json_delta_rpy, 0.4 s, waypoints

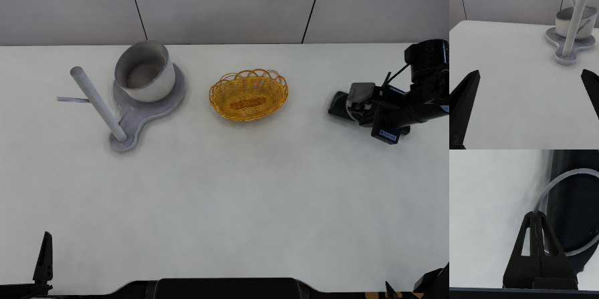R 389 -291 54, 27 27 -92, 94 -29 19, 4. L 120 341 125, 100 6 -1, 6 -100 5, 97. Camera 49 3 670, 40 1 -91, 2 -100 0

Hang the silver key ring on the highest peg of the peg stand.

{"right": {"position": {"x": -34.1, "y": 137.5, "z": 65.5}, "rotation": {"roll": 15.0, "pitch": 3.9, "yaw": 1.4}, "grip": 0.00}}
